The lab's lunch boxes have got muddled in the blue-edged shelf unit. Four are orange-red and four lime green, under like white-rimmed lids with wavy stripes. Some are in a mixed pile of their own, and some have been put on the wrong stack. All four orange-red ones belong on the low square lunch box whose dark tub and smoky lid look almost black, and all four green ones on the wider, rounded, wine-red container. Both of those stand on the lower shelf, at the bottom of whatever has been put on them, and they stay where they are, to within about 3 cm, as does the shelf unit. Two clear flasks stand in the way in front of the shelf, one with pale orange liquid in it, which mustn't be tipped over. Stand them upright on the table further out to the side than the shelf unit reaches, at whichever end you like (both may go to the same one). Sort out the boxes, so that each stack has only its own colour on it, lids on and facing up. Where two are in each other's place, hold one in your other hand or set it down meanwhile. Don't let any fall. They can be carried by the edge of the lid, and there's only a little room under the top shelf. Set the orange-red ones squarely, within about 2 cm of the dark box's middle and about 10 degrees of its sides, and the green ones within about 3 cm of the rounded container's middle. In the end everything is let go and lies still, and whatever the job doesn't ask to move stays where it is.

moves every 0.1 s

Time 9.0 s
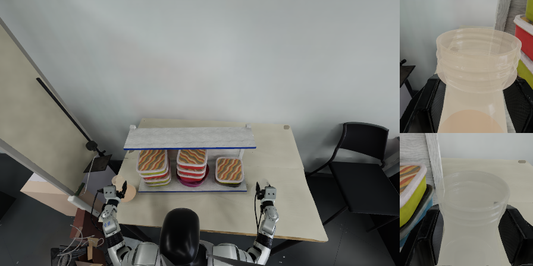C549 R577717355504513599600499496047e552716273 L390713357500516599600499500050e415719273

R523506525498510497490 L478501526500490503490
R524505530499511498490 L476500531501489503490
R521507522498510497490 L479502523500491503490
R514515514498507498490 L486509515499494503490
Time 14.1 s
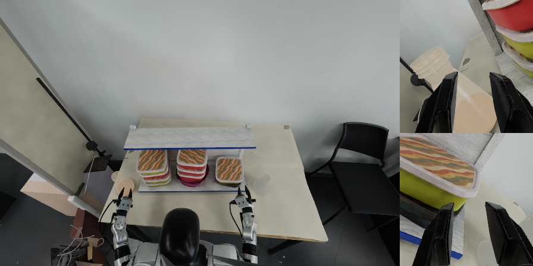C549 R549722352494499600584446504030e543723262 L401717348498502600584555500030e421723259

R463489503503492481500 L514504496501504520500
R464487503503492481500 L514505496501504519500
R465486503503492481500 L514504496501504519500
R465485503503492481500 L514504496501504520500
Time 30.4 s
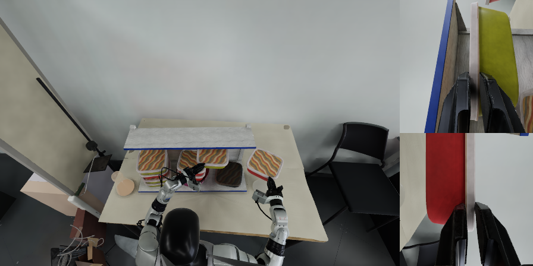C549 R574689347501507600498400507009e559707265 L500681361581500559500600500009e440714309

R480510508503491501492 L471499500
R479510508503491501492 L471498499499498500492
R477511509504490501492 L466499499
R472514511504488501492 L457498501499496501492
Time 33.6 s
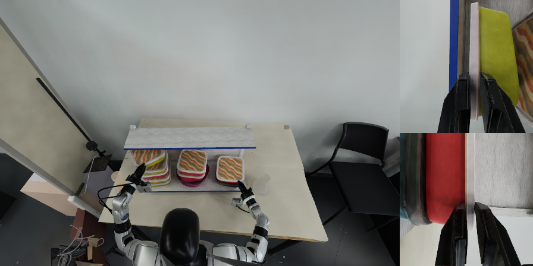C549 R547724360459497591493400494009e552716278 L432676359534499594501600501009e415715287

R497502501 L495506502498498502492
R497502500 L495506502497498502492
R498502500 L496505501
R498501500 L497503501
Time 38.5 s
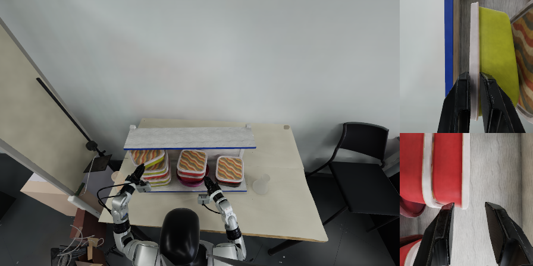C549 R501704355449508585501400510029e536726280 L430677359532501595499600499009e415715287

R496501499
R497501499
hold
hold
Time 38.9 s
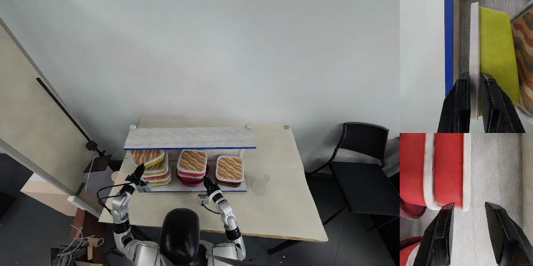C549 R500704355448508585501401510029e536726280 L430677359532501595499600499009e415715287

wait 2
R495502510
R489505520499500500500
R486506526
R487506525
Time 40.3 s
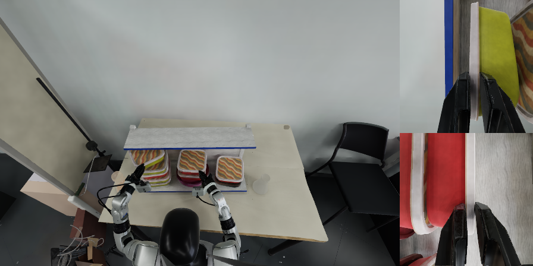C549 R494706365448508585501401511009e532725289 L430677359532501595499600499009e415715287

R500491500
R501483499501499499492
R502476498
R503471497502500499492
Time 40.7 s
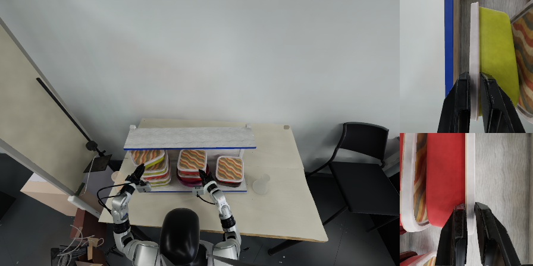C549 R494702365448511585498401511009e532723292 L430677359532501595499600499009e415715287

R501478497
R501487498
R501494499
R501494500
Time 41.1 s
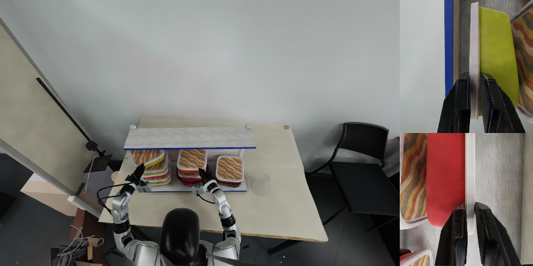C549 R494699364448512585497401512009e532722293 L430677359532501595499600499009e415715287

R501493500
R501494500
R500495499
R500496499
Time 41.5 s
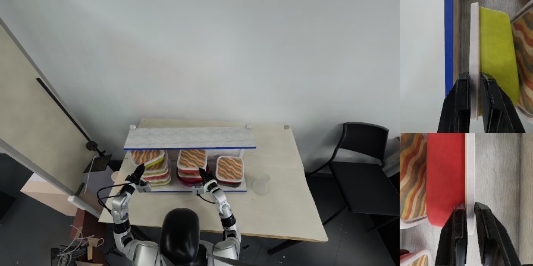C549 R494698364448511585498401511009e532722294 L430677359532501595499600499009e415715287

R500497500
hold
hold
hold
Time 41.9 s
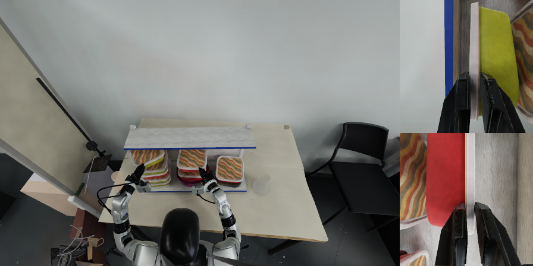C549 R494697364448509585498401510009e533722293 L430677359532501595499600499009e415715287

hold
R515501499
R530500498500501501492
R532500498
R531498497
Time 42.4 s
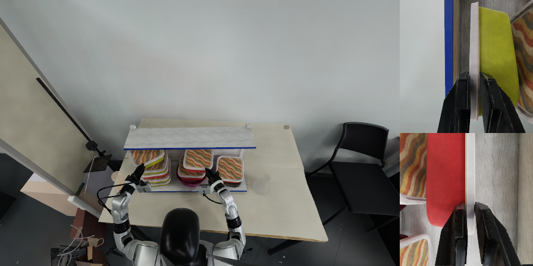C549 R502697364450510586499401510009e537721291 L430677359532501595499600499009e415715287

R534499497500500502493
R542501497499502501493
R530500498
R531498498
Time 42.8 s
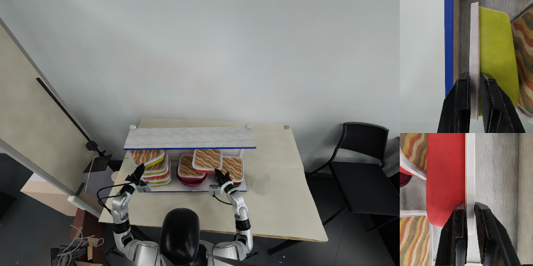C549 R514697363451510587499401511009e544720287 L430677359532501595499600499009e415715287

R534498497500501501493
R543500496
R531499497
R532498496502501501493
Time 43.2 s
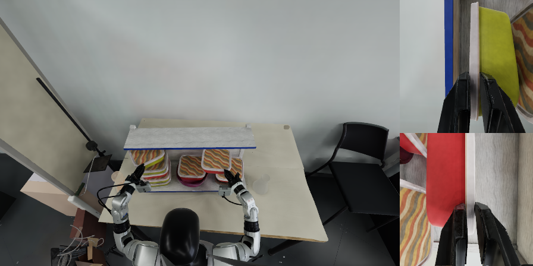C549 R527697362451510587500401511009e550716284 L430677359532501595499600499009e415715287

R535499496503502500493
R544500495504503498493
R534499496504502499493
R531506496508501498493
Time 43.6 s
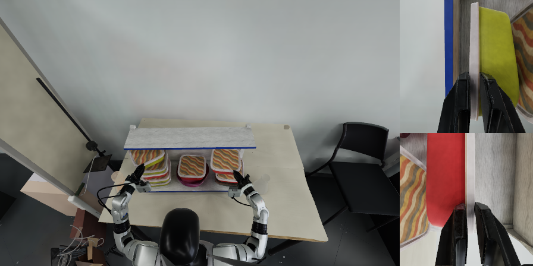C549 R538697360453506588498400506009e553713281 L430677359532501595499600499009e415715287

R530514496511501496493
R531519496510502494493
R522523497506502495493
R512523497503501497493
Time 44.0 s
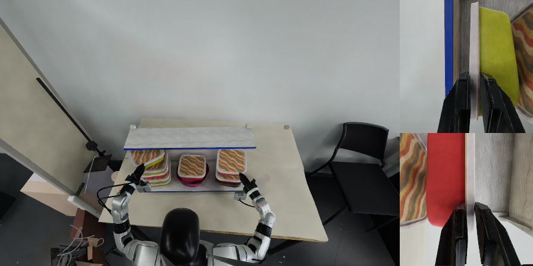C549 R546702360454498589495400495009e553713280 L430677359532501595499600499009e415715287

R507521498
R506520498
R505515499
R504514499500500499493
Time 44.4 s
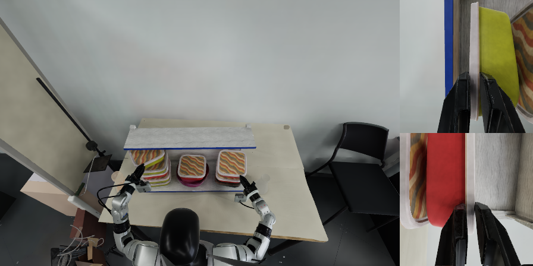C549 R547709359455497589493400493009e553714280 L430677359532501595499600499009e415715287

R503510499
R500509499
R497507500
R496507500500499500493
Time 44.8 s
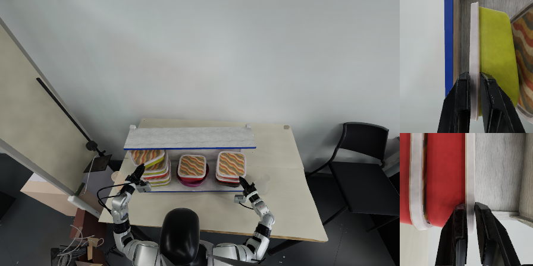C549 R547711359454497589493400493009e552715280 L430677359532501595499600499009e415715287

R496507500
R498505500
R499505500
R501505500
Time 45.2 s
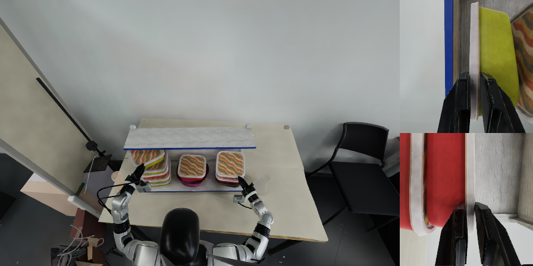C549 R545712360453495588494401491009e552715280 L430677359532501595499600499009e415715287

R501505499
R502505499
R502505499
R502504499
R501504499
R501504499498500499522
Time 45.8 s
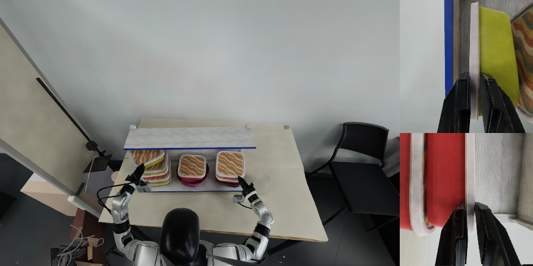C549 R545712360453495588494401491009e552715280 L430677359532501595499600499009e415715287

R501504499498500499522
R501503500498500499516
hold
hold
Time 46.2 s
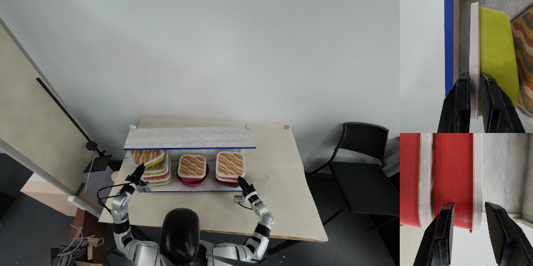C549 R546713360454498589493400494029e552715279 L430677359532501595499600499009e415715287

R499498500
R499498500
R505495488502500501500
R511493476
R497495474501498502500
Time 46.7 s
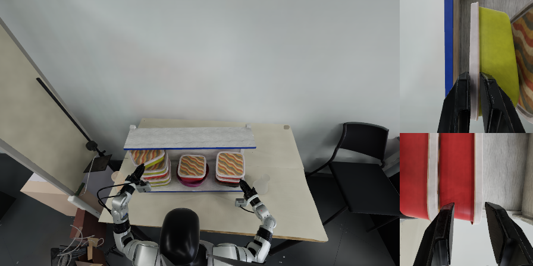C549 R547714356454499589493400495029e553715276 L430677359532501595499600499009e415715287

R477497481499496503500
R473498489498496502500
R469500496497496502500
R465503501496496502500
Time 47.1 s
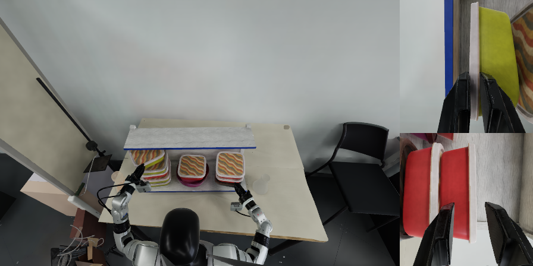C549 R538714351449501586495400497029e550718272 L430677359532501595499600499009e415715287

R460505503495495503500
R460503504495496502500
R458503504495495503500
R458503503496496503500
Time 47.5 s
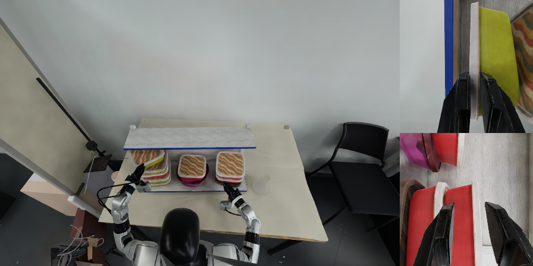C549 R524715353444504583498400503029e545722273 L430677359532501595499600499009e415715287

R459503503496496502500
R461504503496496501500
R466504503496496500500
R473504502497497500500
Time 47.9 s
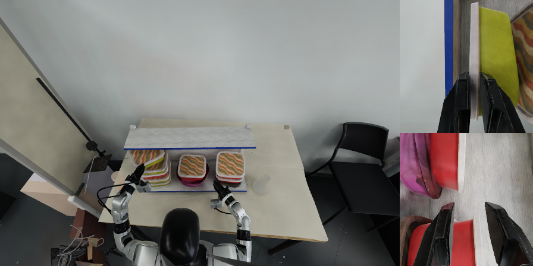C549 R512715354440505580500400507029e540725275 L430677359532501595499600499009e415715287

R482503501
R485504501498499500500
R486503501
R485503501498499501500
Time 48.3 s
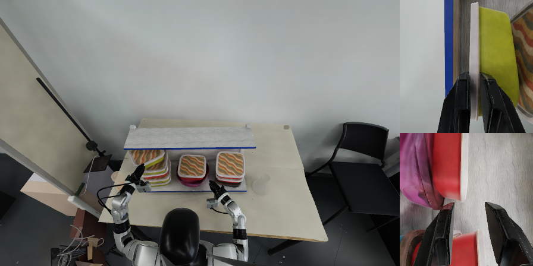C549 R508716355439506579500400508029e538726276 L430677359532501595499600499009e415715287

R487502501
R488502502
R489502501
R489502501499499500500
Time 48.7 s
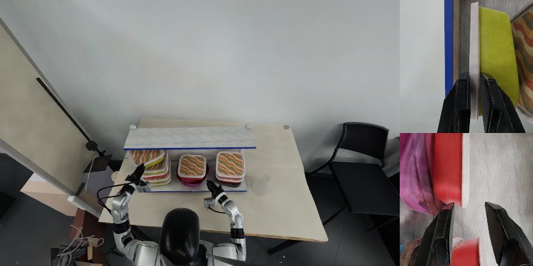C549 R504716355439507579501400510029e536727277 L430677359532501595499600499009e415715287

R489502501
R492501501
R495501500
R497501500
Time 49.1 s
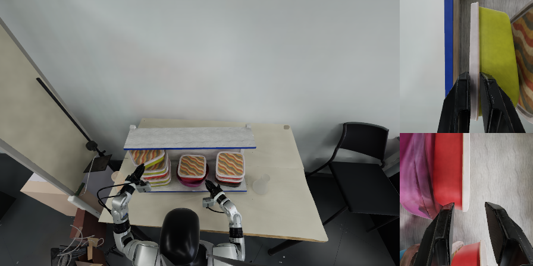C549 R502717356438507578501401510029e535727278 L430677359532501595499600499009e415715287

R497501499
R497501499
R497501499
R498501500
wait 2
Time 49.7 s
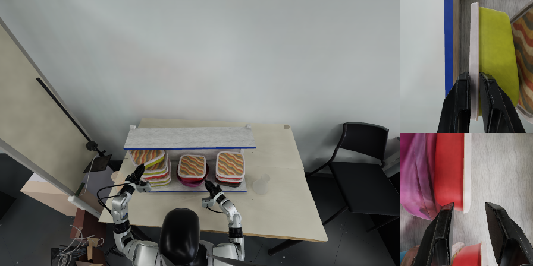C549 R502717356438508578501401511029e535727279 L430677359532501595499600499009e415715287

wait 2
R492502509
R485505518499500500500
R482506523
R483506522
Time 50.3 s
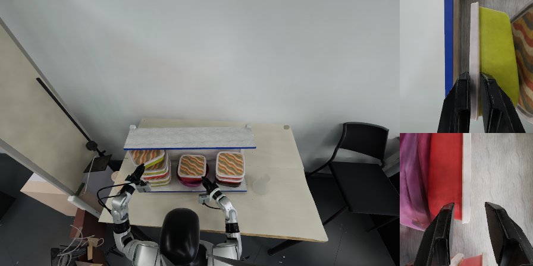C549 R497717361438507578501401510029e532727283 L430677359532502595499600499009e415715287

R488504516
R492503511500500500500
R497502506500500500471
R498501503500500500471
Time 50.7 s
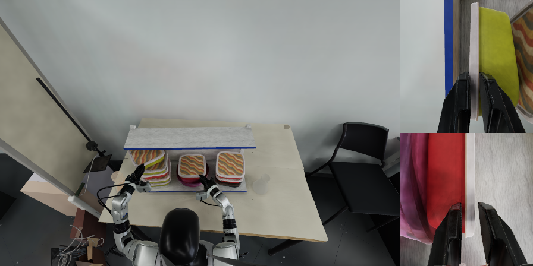C549 R495718365438508578501401511016e531726287 L430677359532502595499600499009e415715287

R499499501500499500485
R499499501500499500493
R499499501500499500493
R500499500500500501492
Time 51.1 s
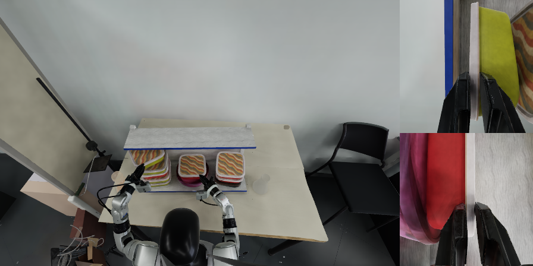C549 R495718365438508578501401511009e531726287 L430677359532502595499600499009e415715287

R499489500502500501492
R499479499504499501493
R500464499507499501492
R502451499510500502492
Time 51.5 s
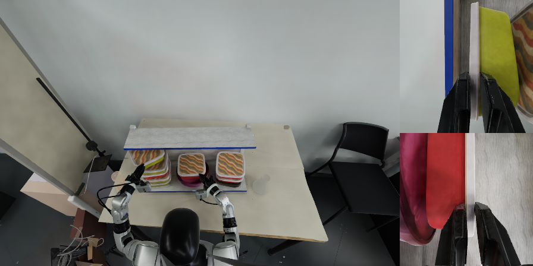C549 R494712365437507577499400508009e531725289 L430677359532502595499600499009e415715287

R503445499511501502492
R503445498511501501492
R502452498509500501493
R502460498508500500493
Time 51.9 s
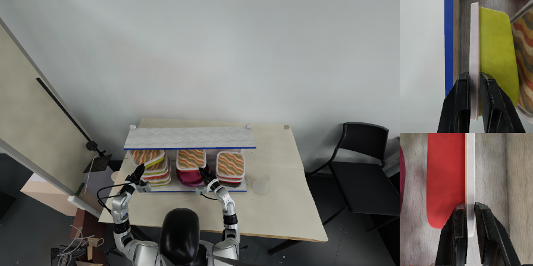C549 R494696365437499578498400498009e531723293 L430677359532502595499600499009e415715287

R502476499505500501493
R502486499503501501493
R502492500
R502493500
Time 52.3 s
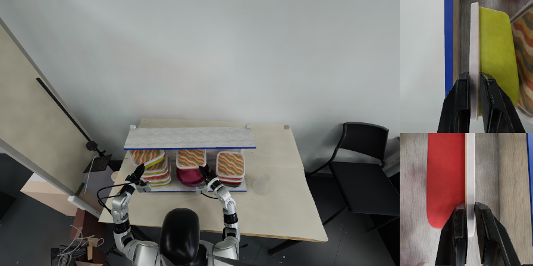C549 R494693364437498578498400496009e532722295 L430677359532502595499600499009e415715287

R501494500
R501493500
R501494500
R501496500
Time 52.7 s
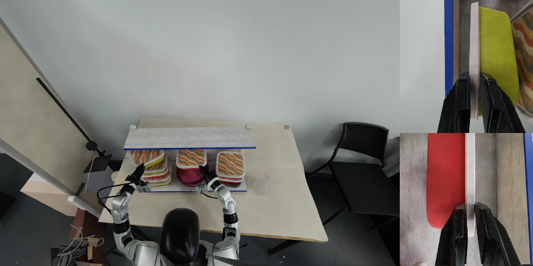C549 R495692364438497578498400495009e532722295 L430677359532502595499600499009e415715287

R500498500
hold
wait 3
R514500498500501500493
R529500497500502500493
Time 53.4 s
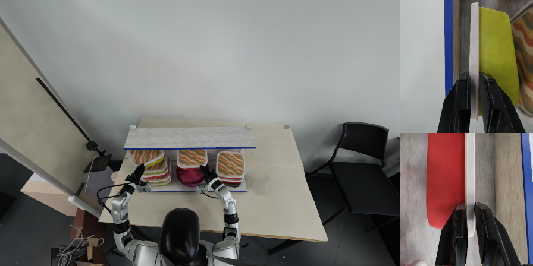C549 R496691364438496578499400494009e532722295 L430677359532502595499600499009e415715287

R540501496500503500493
R543500497499504500493
R540501498499504500493
R540501497499504500493
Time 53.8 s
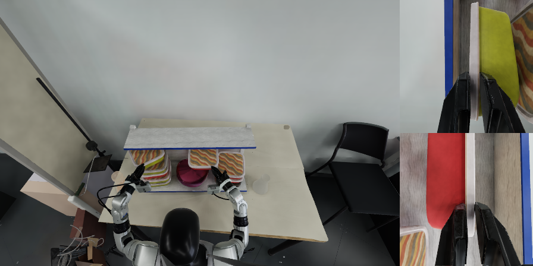C549 R511691363442497581498400494009e541720291 L430677359532502595499600499009e415715287

R542502497499504500493
R540500497500504500493
R541499496500505500493
R543499496500505500493
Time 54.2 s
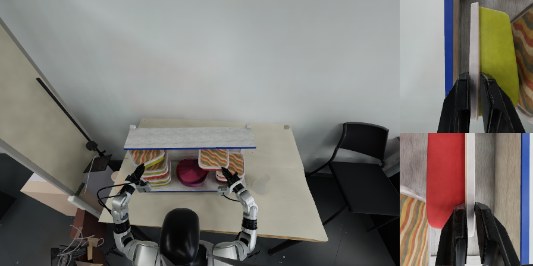C549 R524691362446497584497400495009e547717287 L430677359532502595499600499009e415715287

R541499496500505500493
R542499496500504499493
R542501495500504499493
R541502495500504499493
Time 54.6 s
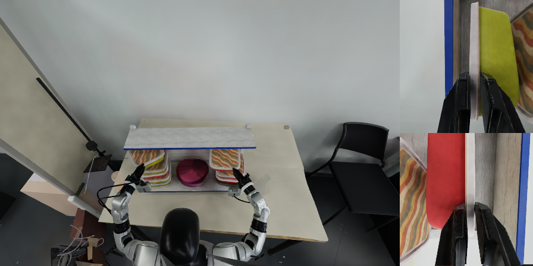C549 R536691360449498586495400495009e551714284 L430677359532502595499600499009e415715287

R530502496500503500493
R522506497
R517511498499502499493
R516514498499503499493
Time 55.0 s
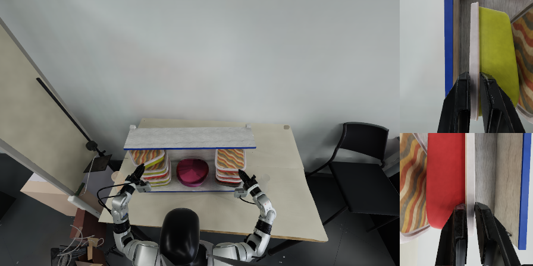C549 R543693359450497587496400494009e553712283 L430677359532502595499600499009e415715287

R515514499498503497493
R513511499499502498493
R510508499
R506507499
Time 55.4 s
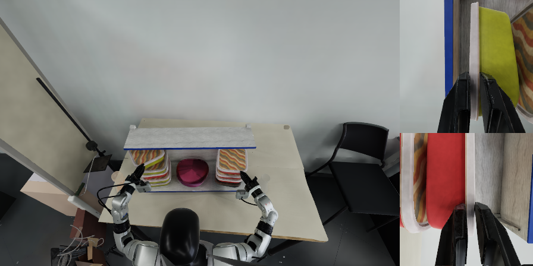C549 R546697359451498587495400495009e554712282 L430677359532502595499600499009e415715287

R502507499
R501509500499500499493
R500509500
R501508500
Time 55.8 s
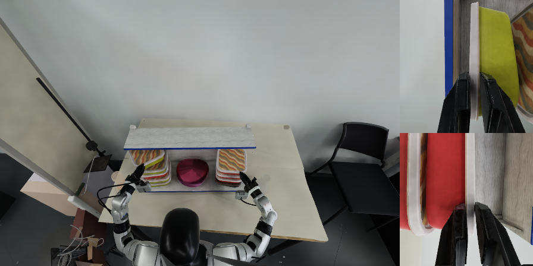C549 R545698359451497587495400494009e553713282 L430677359532502595499600499009e415715287

R501506500
R502504500
R503503499
R503503499
R503503499
R503503499
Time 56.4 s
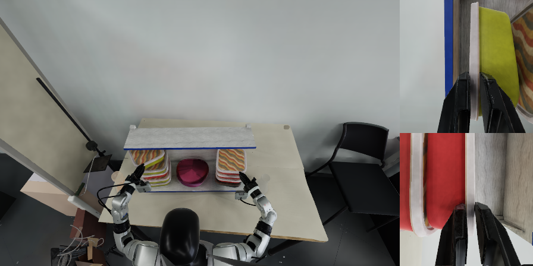C549 R545699359451498587495400494009e553713282 L430677359532502595499600499009e415715287

R502503500
R502503500
R502502500
R502502500500500500522 L516501501500506500492
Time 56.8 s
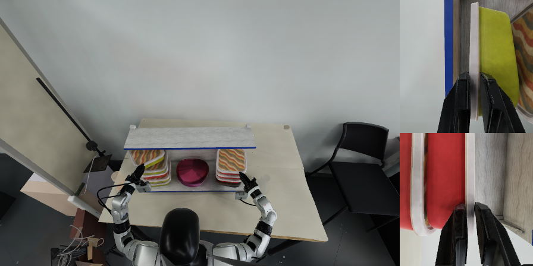C549 R545699359451498587495400495011e553713282 L431677359533502595499600499009e415715287

R502502500500500500522 L531502502501511500492
R501502500500500500516 L529502501500510500492
L533501501500512500492
L537500501501513500492
